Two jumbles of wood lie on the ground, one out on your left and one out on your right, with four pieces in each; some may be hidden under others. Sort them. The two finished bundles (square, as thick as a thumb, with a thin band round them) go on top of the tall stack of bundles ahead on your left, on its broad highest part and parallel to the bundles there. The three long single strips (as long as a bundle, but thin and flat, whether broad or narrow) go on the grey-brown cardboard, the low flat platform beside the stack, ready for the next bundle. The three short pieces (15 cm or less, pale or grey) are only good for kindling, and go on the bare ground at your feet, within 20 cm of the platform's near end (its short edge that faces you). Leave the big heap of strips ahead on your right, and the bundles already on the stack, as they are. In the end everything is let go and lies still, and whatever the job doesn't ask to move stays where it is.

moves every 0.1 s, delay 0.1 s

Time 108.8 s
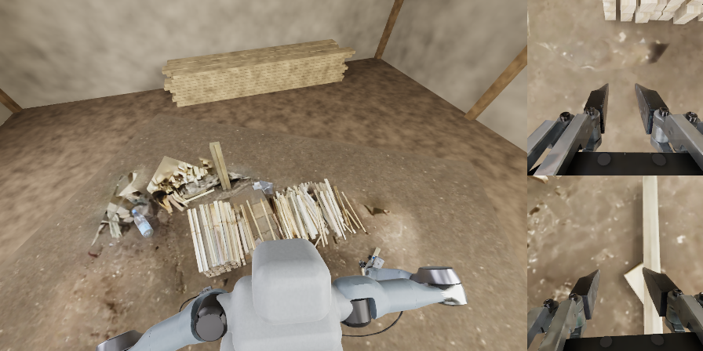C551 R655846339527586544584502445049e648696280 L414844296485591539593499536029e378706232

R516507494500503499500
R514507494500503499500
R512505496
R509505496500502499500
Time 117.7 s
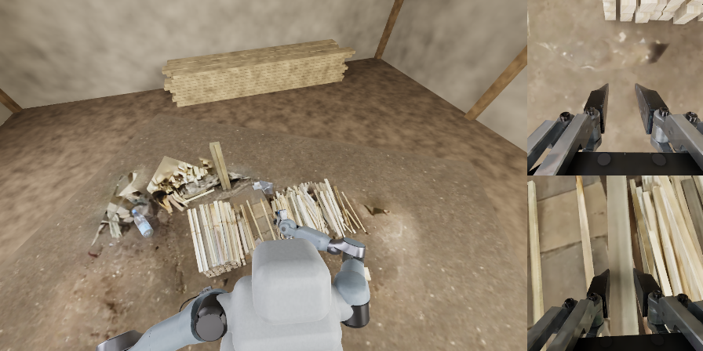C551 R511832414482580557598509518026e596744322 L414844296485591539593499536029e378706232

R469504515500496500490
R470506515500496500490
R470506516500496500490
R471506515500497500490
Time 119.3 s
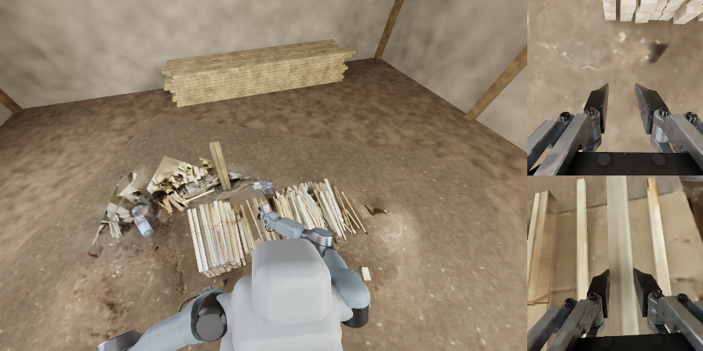C551 R482842428473580553594510533026e565743334 L414844296485591539593499536029e378706232

R499506501
R501504501500499499527
R501502500500499500527
R501501500500500500523
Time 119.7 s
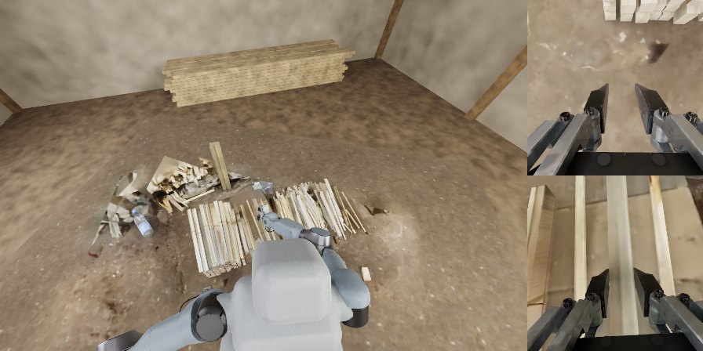C551 R481844428473580553594510533036e563742335 L414844296485591539593499536029e378706232

R501500500500500500508
hold
hold
hold
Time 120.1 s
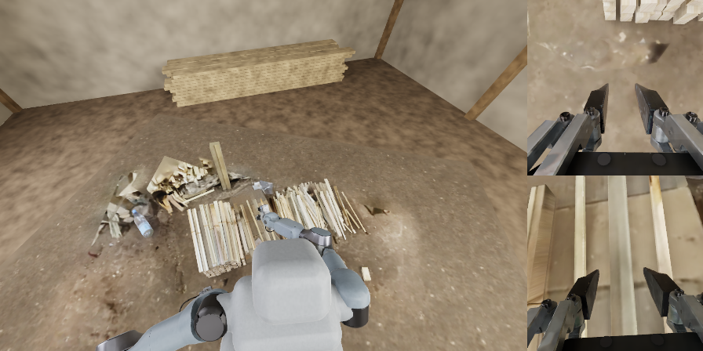C551 R481844428473580553594510533051e564742335 L414844296485591539593499536029e378706232

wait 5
R503484500
R506468500499501499500
R515471495
R520481487500501500500
R529493481498502499500
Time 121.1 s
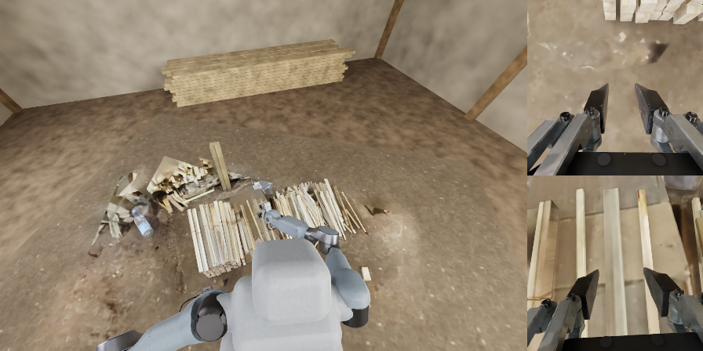C551 R487836427475581553594509532051e573740335 L414844296485591539593499536029e378706232

R527494480498501500511
R527494481498501500511
R529496480498501499508
R528496480
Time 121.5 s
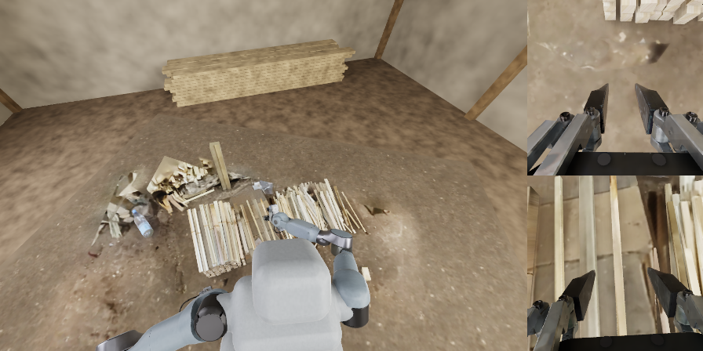C551 R500834420477583551595508529061e587740331 L414844296485591539593499536029e378706232

R529497480499501500500
R530498481
R528497481498501500500e529492490
R530498481498502499500e528491490
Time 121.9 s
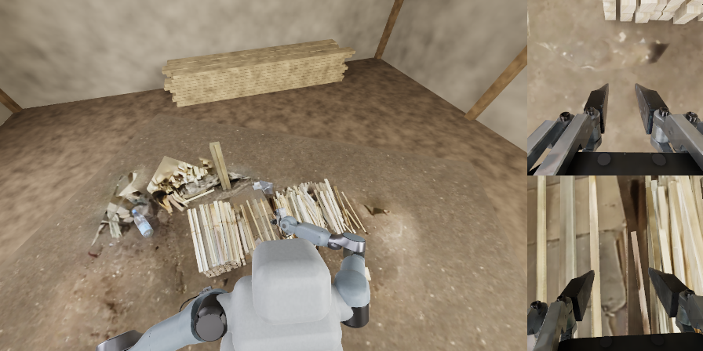C551 R512833412478584550596508528062e600739326 L414844296485591539593499536029e378706232

R530497483
R529498481498501499500
R531500479
R530500481498501499500
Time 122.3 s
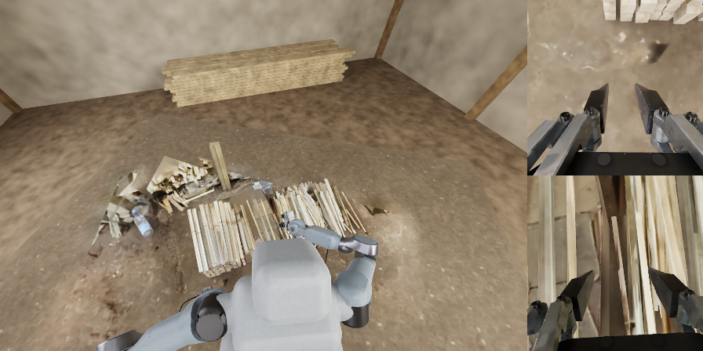C551 R525832405481585549596507525062e611735321 L414844296485591539593499536029e378706232

R531500481498502499500
R530499481
R531499482499502499500
R530500482498502499500
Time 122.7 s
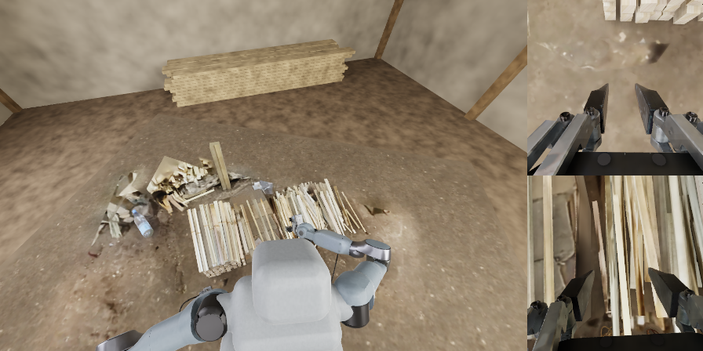C551 R537832397483586547597507523062e620731314 L414844296485591539593499536029e378706232

R530500481
R530500482499502499500
R531501481498502499500
R530502481498502499500
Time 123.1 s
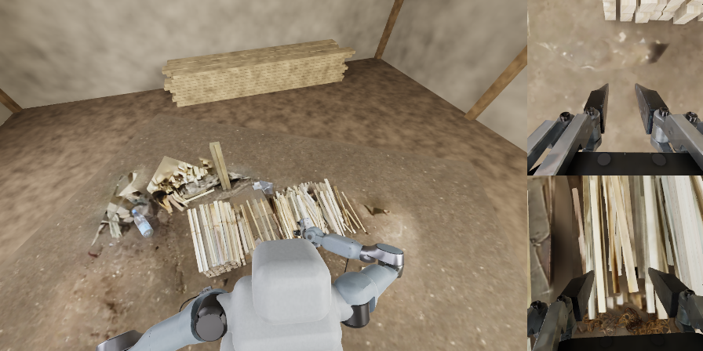C551 R550832389485588546598506520062e628726308 L414844296485591539593499536029e378706232

R532502482498502499500
R530503480498501499500
R532503480498502499500
R531503480
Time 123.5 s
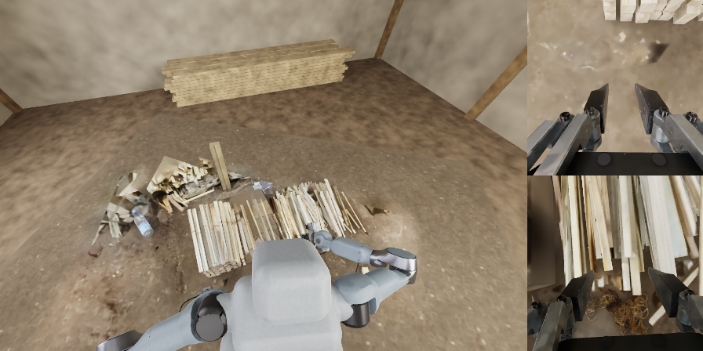C551 R563832382487589544598505518062e635720301 L414844296485591539593499536029e378706232

R531503481498501499500
R532504480497502499500
R532504481498502499500e511488481
R532505481498502499500e511488481
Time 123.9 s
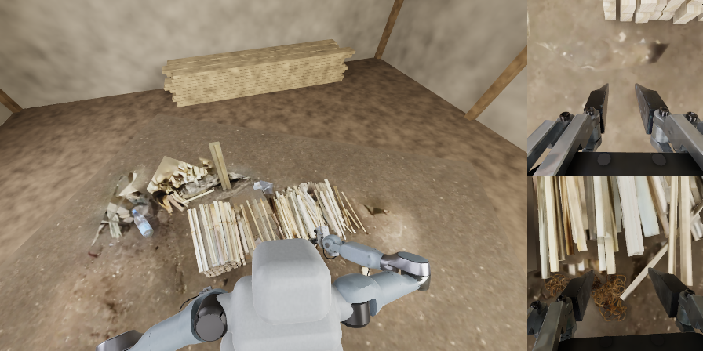C551 R575833374489590542599505515062e641713295 L414844296485591539593499536029e378706232

R532504481498502499500
R532503483498502499500
R532504482498502499500
R532505481498502498500
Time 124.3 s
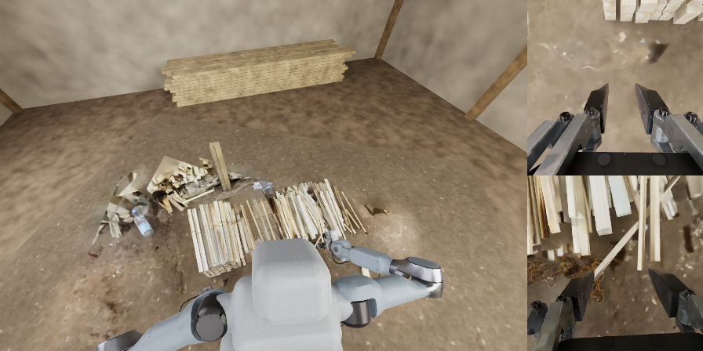C551 R588834367491591540599504512062e644707288 L414844296485591539593499536029e378706232

R533506480498502498500
R533506481
R535507481498502499500
R535507481497502498500
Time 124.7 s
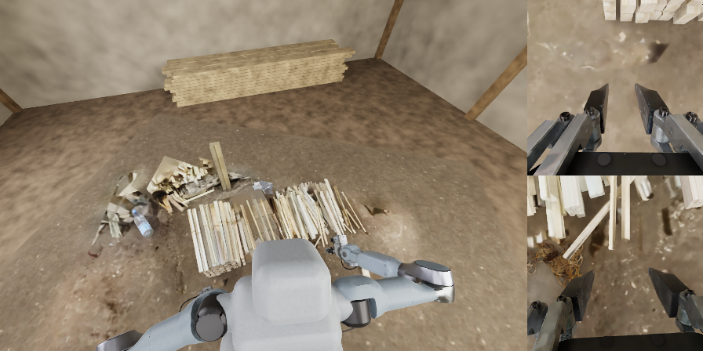C551 R601836358493592537599504510062e647700283 L414844296485591539593499536029e378706232

R534506481497502498500
R535507481498502499500
R535507481498502499500
R536508481498502498500
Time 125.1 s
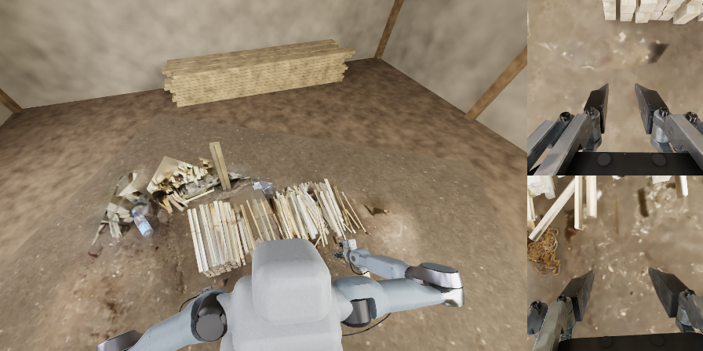C551 R612838352494593535600503507062e648695280 L414844296485591539593499536029e378706232

R535507482498502498500
R535508481498502498500
R535508481
R535508480498501499500
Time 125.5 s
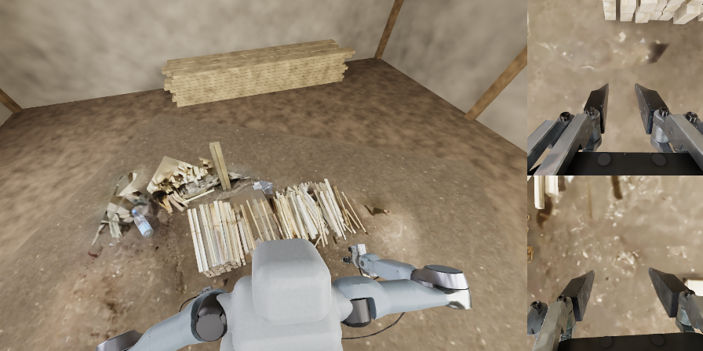C551 R625841345496594533600502505062e649691278 L414844296485591539593499536029e378706232

R536508480497502498500
R536508482498502498500
R535509481
R536509480498502499500
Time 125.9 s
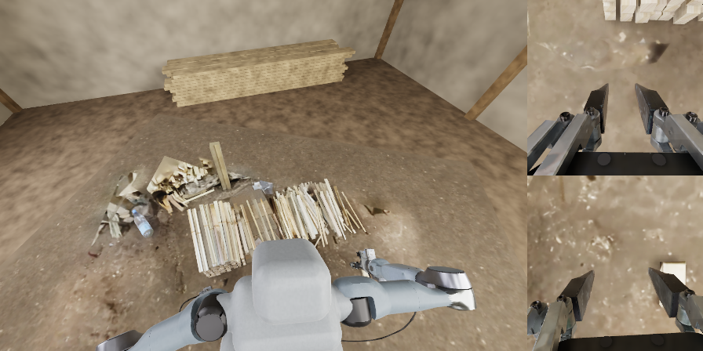C551 R637843338497595531600502503062e649689277 L414844296485591539593499536029e378706232

R536510480497502498500
R533509484498502498500
R528508486
R522507488
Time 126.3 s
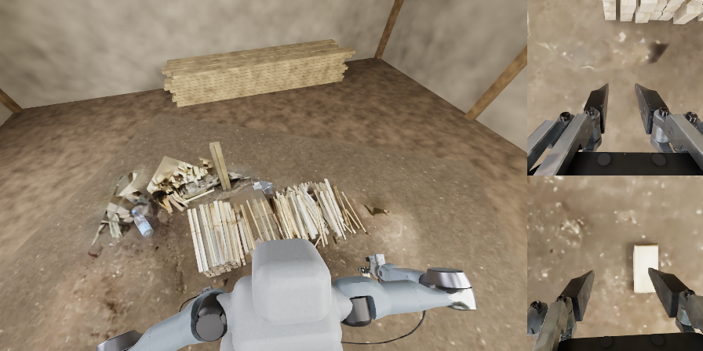C551 R649847331499596529600501501062e649689277 L414844296485591539593499536029e378706232

R513505492
R511505493498501499500
R509506495
R510506495
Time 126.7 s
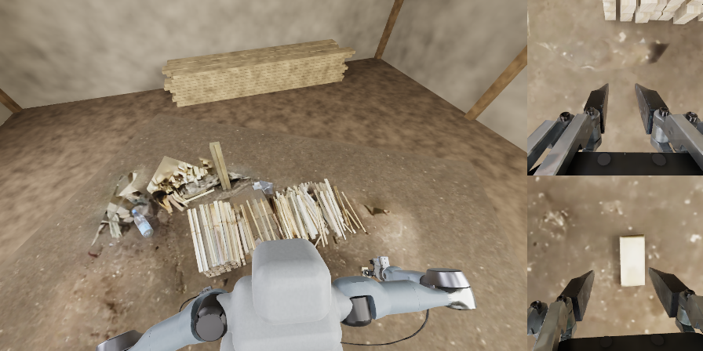C551 R654849328500596528600500500062e649690277 L414844296485591539593499536029e378706232

R509506495
R508505495499501500500
R507505495
R507504495
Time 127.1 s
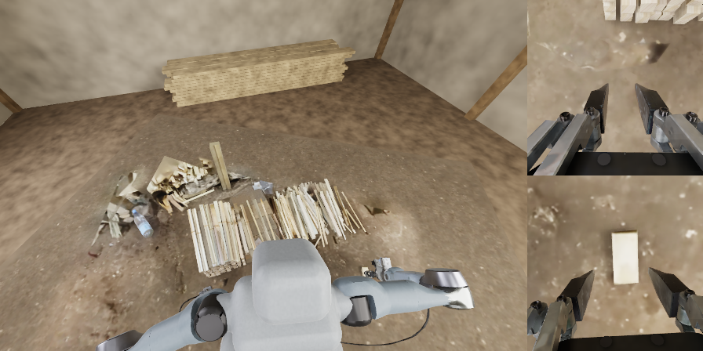C551 R657850326500596527600500499062e649692278 L414844296485591539593499536029e378706232

R507504495499501499500
R505503497
R502502498
R501501498
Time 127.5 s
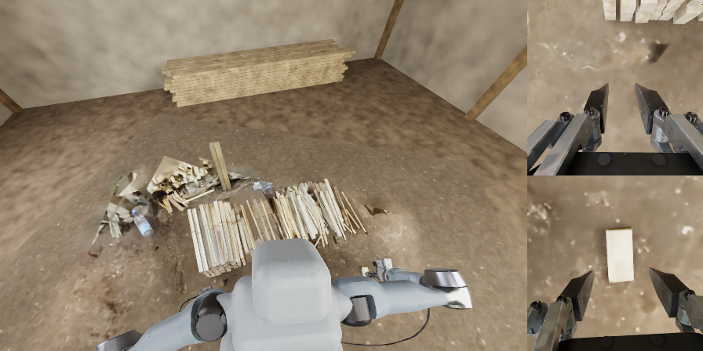C551 R659851325501596527600500498062e649693278 L414844296485591539593499536029e378706232

R502501498
R501501498
R501501498
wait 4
R500514505
R500529511
R499531513
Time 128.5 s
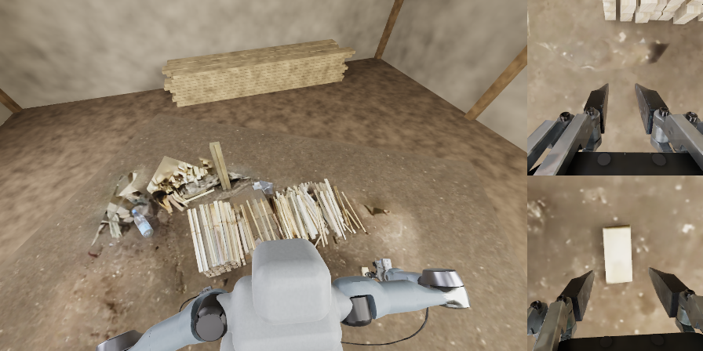C551 R659855326501597526600500498062e648696279 L414844296485591539593499536029e378706232

R503523510
R504519508
R502515505
R501511504
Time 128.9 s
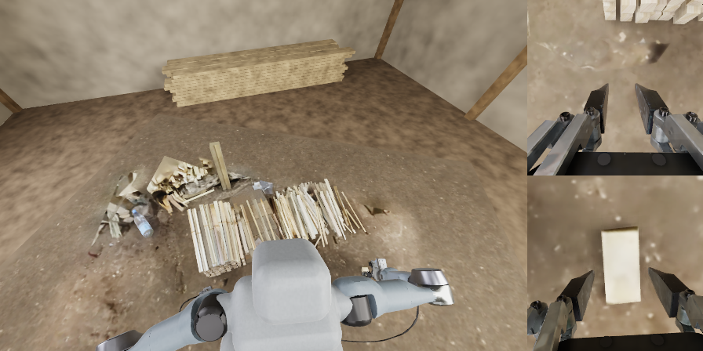C551 R659865329501597526600500498062e646706282 L414844296485591539593499536029e378706232

R502505502500500500460
R501501501500500500460
R501499501500500500460
R500499501501500500461
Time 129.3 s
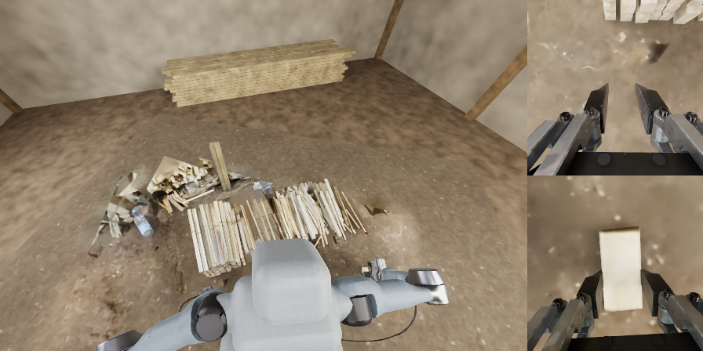C551 R659868329501597526600500498039e645709282 L414844296485591539593499536029e378706232

R500499502501500500461
R500499501500500500461
R500492501
R500484502
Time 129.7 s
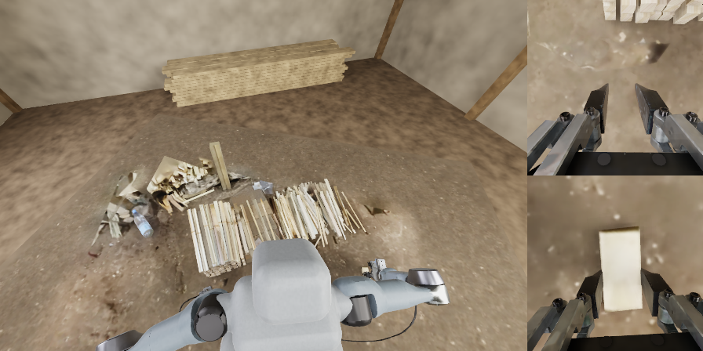C551 R659867329501597526600500497039e645708282 L414844296485591539593499536029e378706232

R500475502
R497469503
R496463503
R496460503
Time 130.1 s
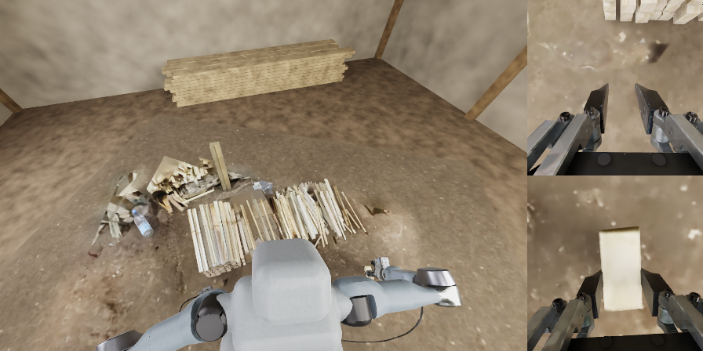C551 R660857328502597525600499497039e648699280 L414844296485591539593499536029e378706232

R496476503
R495492503
R495500501
R498500501
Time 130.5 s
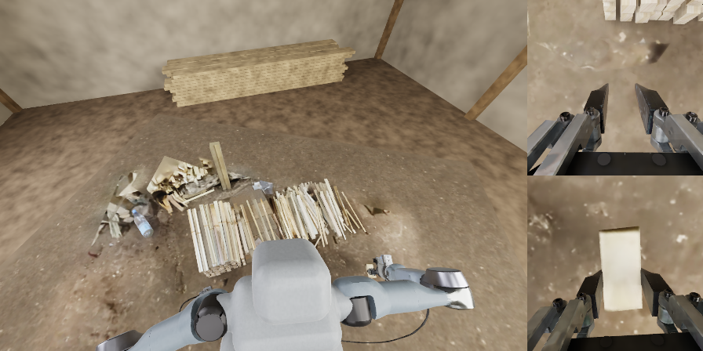C551 R659849329501597526600500497039e649691278 L414844296485591539593499536029e378706232

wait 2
R485501502501498500490
R470502502501497500490
R460503501500496501490
R459502502500497501490
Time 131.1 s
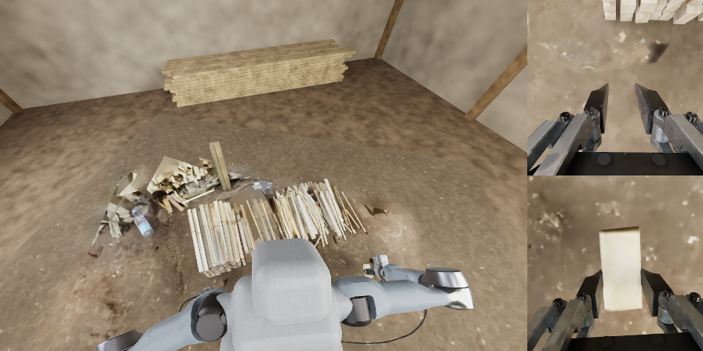C551 R653849329501597526600499500039e649691278 L414844296485591539593499536029e378706232

R460502502500497501490
R460502501500497501490
R460502501
R459502502500497501490
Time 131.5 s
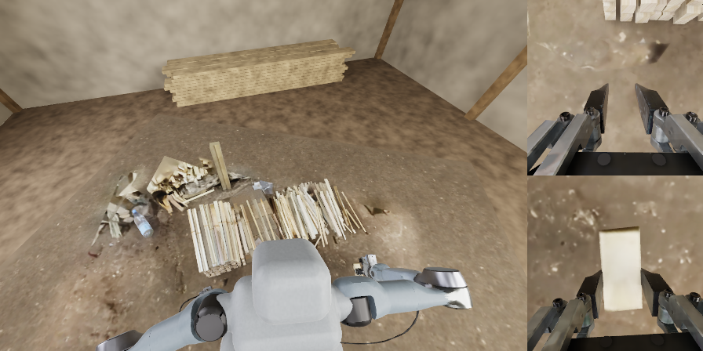C551 R638850330501597526600498504039e649693278 L414844296485591539593499536029e378706232

R460502502500497502490
R461502501500497501490
R461502501500497501490
R459502501500497501490
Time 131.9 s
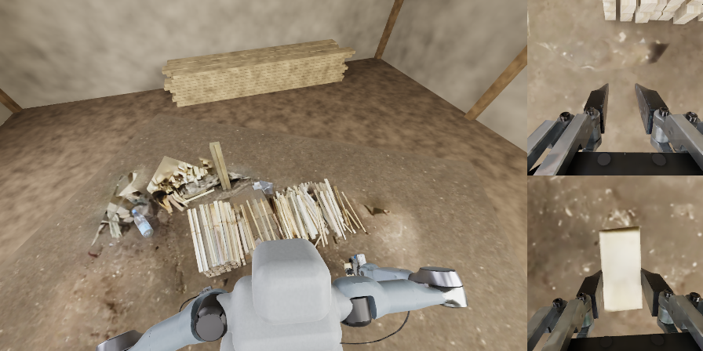C551 R624851331499597526600499508039e648696280 L414844296485591539593499536029e378706232

R461501502500497501490
R460501501500497501490
R461501502500497501490
R461501501500497501490
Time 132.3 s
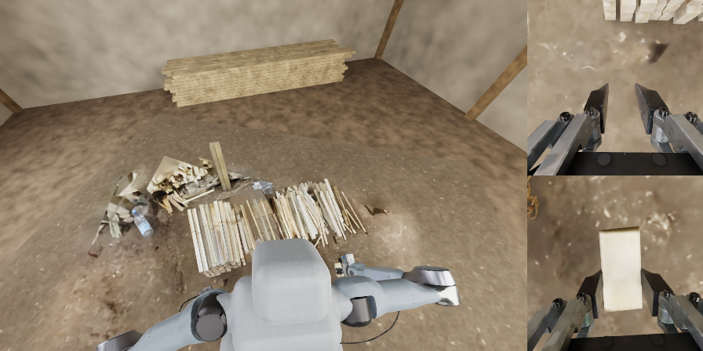C551 R607852332498597526599499512039e647702281 L414844296485591539593499536029e378706232

R461501502500497501490e495519500
R462501501500497501490e495520499
R462502500500497501490
R461502499500497500490
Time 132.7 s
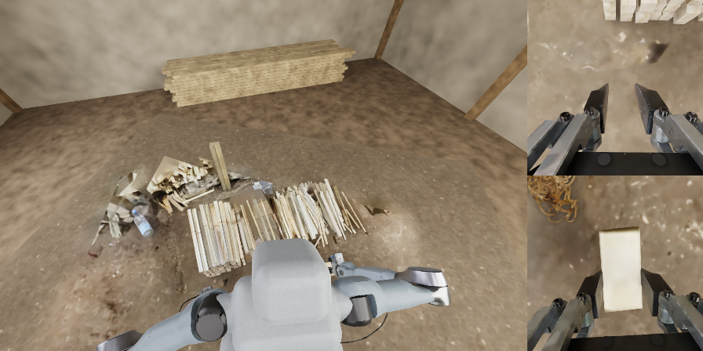C551 R594852333496596526599499516039e645709282 L414844296485591539593499536029e378706232

R461502500500497500490
R461501501500497501490
R462501502500497501490
R463501501500497501490
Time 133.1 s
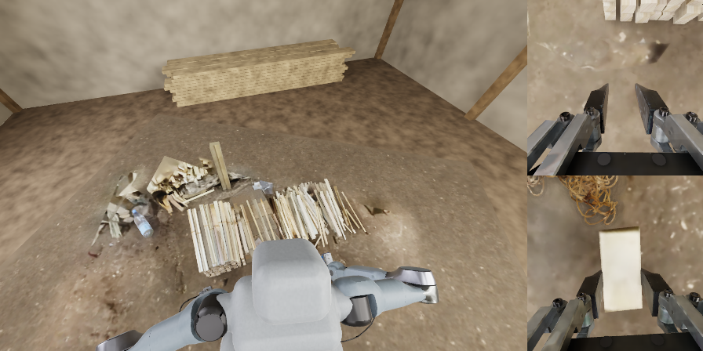C551 R578853333496597526598499520039e641718285 L414844296485591539593499536029e378706232

R462502501500497501490
R462502500500497500490
R462502500500496500490
R462502500500496501490e484525501
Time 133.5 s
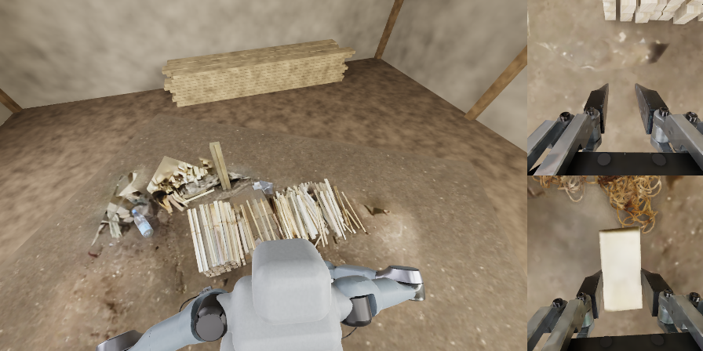C551 R565854334495596526597499524039e636726288 L414844296485591539593499536029e378706232

R463502501e483525501
R465503500500498500490
R465504502500497500490
R465504504500497500490
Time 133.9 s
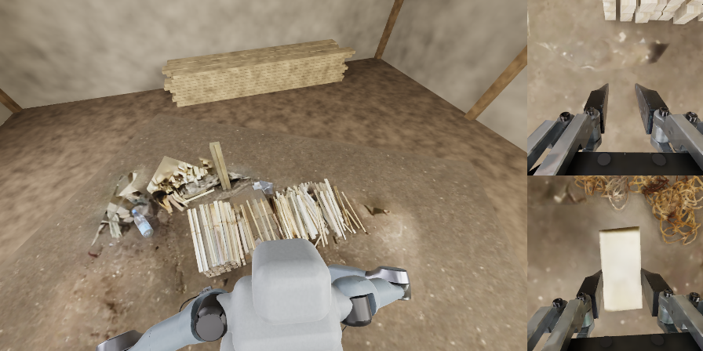C551 R548855335493596526596499529039e628737290 L414844296485591539593499536029e378706232

R465504505500497500490
R466504506
R466505508499498500490
R467505509499497500490
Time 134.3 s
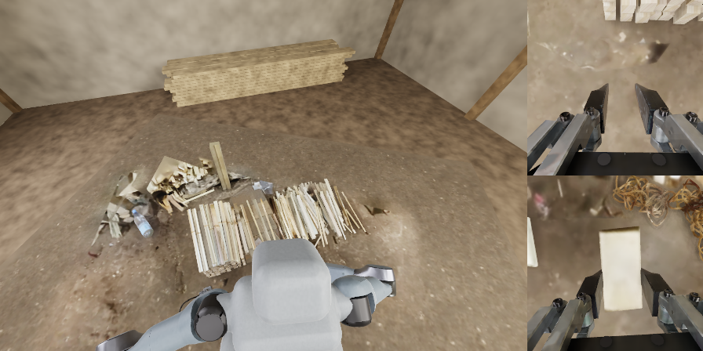C551 R536856338492596525595499532039e620744294 L414844296485591539593499536029e378706232

R469507512500497500490
R473509511
R478509510500498500490
R483508508e483504517
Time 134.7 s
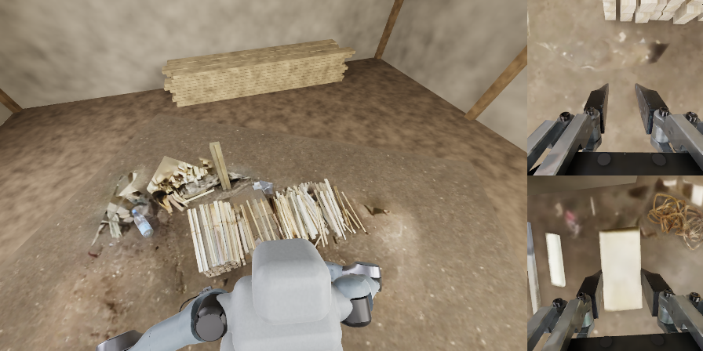C551 R523858343491596525594500535039e611750299 L414844296485591539593499536029e378706232

R491505505e490499516
R496508503
R500511500500499499490
R499512499
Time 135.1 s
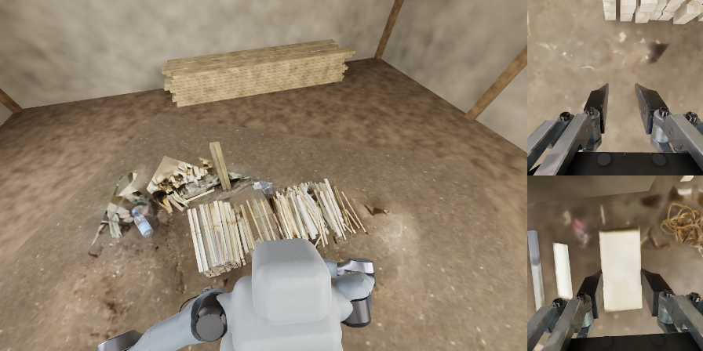C551 R520861345491596525593500536039e607751303 L414844296485591539593499536029e378706232

R499510499
R500509500e496498507
R500509499e497498508
R500508500
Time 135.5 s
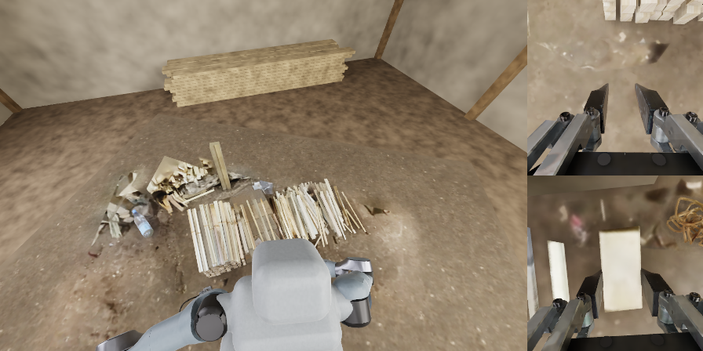C551 R519865345491596525593500536039e605751304 L414844296485591539593499536029e378706232

R499508500
R500505500500499500515
R500502500500499500515
R500501499500500500513
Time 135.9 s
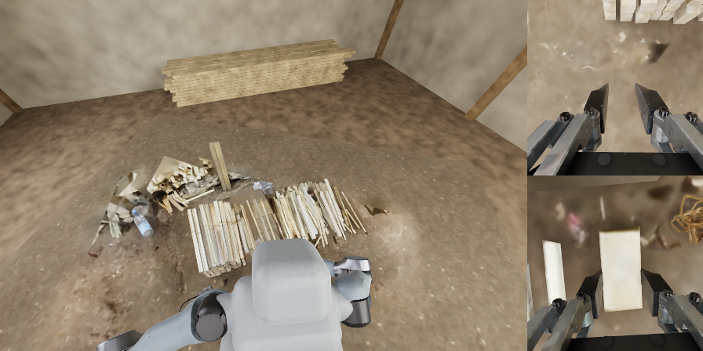C551 R519867345491596525593500537044e604751306 L414844296485591539593499536029e378706232

R501501499500500500505
hold
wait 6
R500486500
R500472500
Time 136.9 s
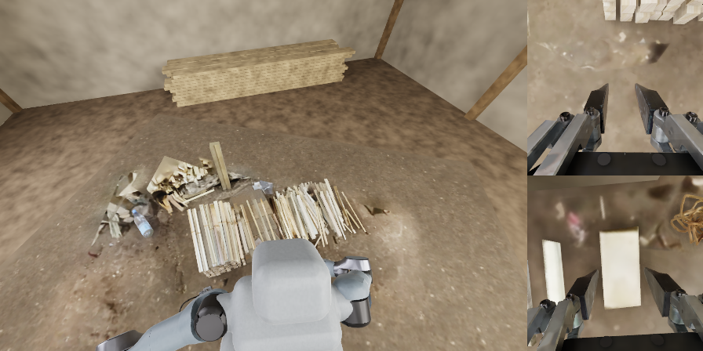C551 R520866344491596525593499537053e605751306 L414844296485591539593499536029e378706232

R496456502
R495448503
R494447503
R494451503
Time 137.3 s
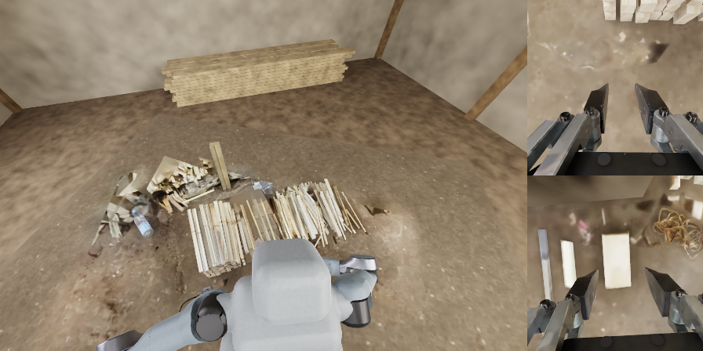C551 R520851344492597524593499537053e610747306 L414844296485591539593499536029e378706232

R495470503e506490509
R496488503e502494508
R499498501
hold
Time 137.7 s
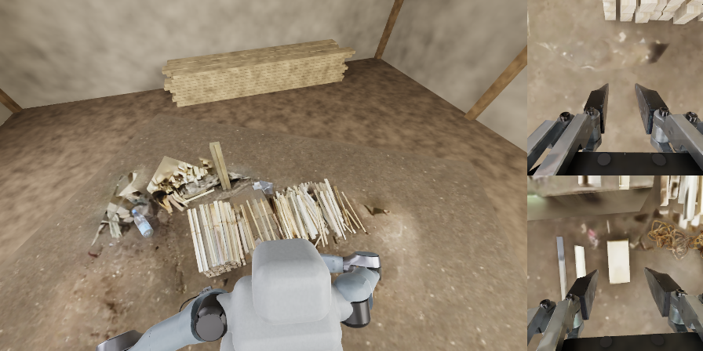C551 R519841345491596525593499537053e612744308 L414844296485591539593499536029e378706232

R499498501
R499498501
hold
hold
hold
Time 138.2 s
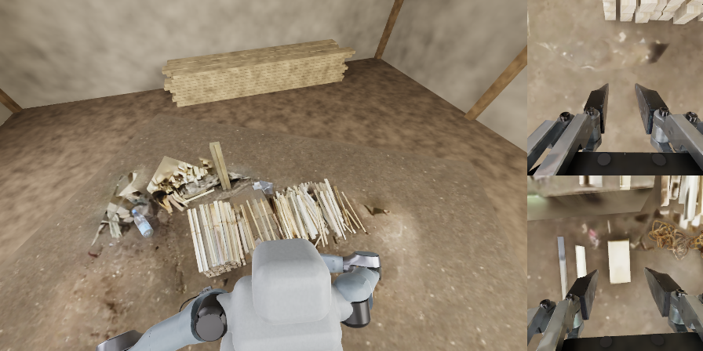C551 R519841345491596525593500537053e612744308 L414844296485591539593499536029e378706232

hold
hold
hold
hold
